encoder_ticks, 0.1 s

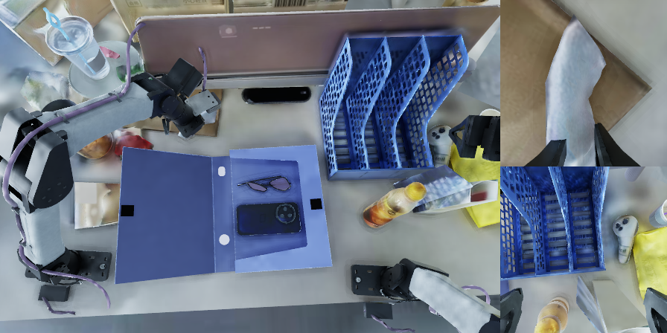R joints -13 74 91 -78 -6 -11, 277 -448 311, 48 -1 -88, -1 -100 1, 90. L joints -33 129 96 -44 4 18, 394 125 30, 15 -19 -97, -78 -62 0, 17. Camera 65 -41 778, 27 1 -96, 5 -100 1
1895,2895,3083,1156,1982,1918,90,1668,3513,3142,1549,2098,2250,17

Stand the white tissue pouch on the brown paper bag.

1895,2895,3083,1156,1982,1918,90,1668,3514,3149,1550,2100,2252,2
